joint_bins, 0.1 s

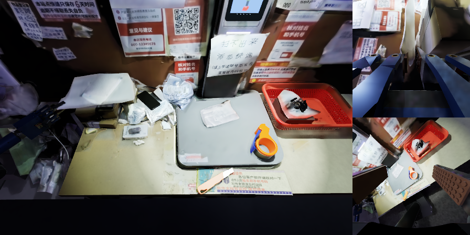R joints 99 -37 -144 -54 -144 -80, 248 -508 540, 57 -1 -82, -52 -78 -35, 75. L joints 69 35 -64 -71 -77 77, 536 516 174, 81 -59 -1, -1 0 -100, 12. Torso joints 149. Base. Head 0 53. Camera 23 1 760, 60 -1 -80, -1 -100 0

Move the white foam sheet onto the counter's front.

128 128 128 128 128 128 254 128 128 128 128 128 128 0 128 128 128 128 128 128
